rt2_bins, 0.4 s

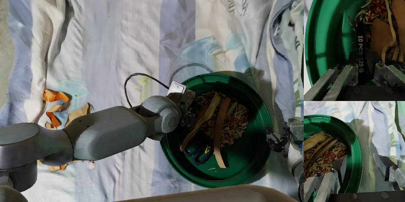R 311 -383 110, 71 0 -70, 0 -100 0, 52. L 391 -138 38, 20 -36 -91, -57 -80 18, 15. Camera 103 12 1201, 29 -4 -96, -12 -99 0

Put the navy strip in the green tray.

0 128 128 128 128 128 128 125 128 128 119 128 128 128 255
